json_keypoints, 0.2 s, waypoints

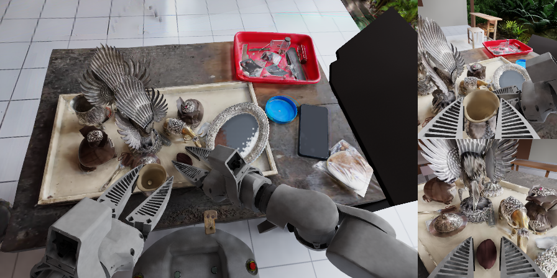R 428 12 24, 61 62 -50, 71 -70 0, 42. L 335 68 145, 78 -40 -48, -46 -89 0, 54. Base. Camera 183 1 568, 47 -10 -87, -11 -99 5
{"right": {"points": [354.7, -62.3, 84.1, 405.5, 33.5, 24.0, 449.8, -10.2, 24.0]}, "left": {"points": [241.3, 116.7, 201.8, 317.9, 35.3, 144.6, 352.0, 101.0, 144.7]}, "base": [0.0, 0.0, 0.000]}

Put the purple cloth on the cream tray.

{"right": {"points": [354.7, -62.3, 84.1, 404.3, 34.6, 24.0, 450.9, -11.4, 23.9]}, "left": {"points": [241.4, 116.8, 201.8, 322.1, 43.5, 144.6, 347.8, 92.8, 144.5]}, "base": [-0.1, -0.2, 0.000]}
